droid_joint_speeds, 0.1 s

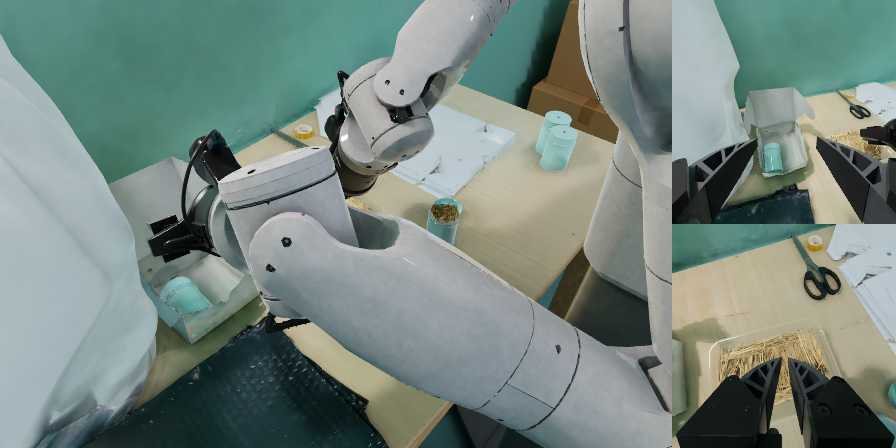R joints -16 -91 -25 -84 146 -31 -75, 392 70 73, 47 -15 -87, -35 -93 -3, 9. L joints 115 -83 -126 -133 9 48 -56, 365 313 222, 80 -21 -57, -26 -97 0, 80. Camera -36 539 616, 49 -54 -68, -74 -68 0

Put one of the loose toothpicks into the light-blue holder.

[-0.02, -0.02, -0.03, 0.00, 0.00, -0.03, 0.02, 0.90, 0.00, 0.00, 0.00, 0.00, 0.00, 0.00, 0.00, 0.00]
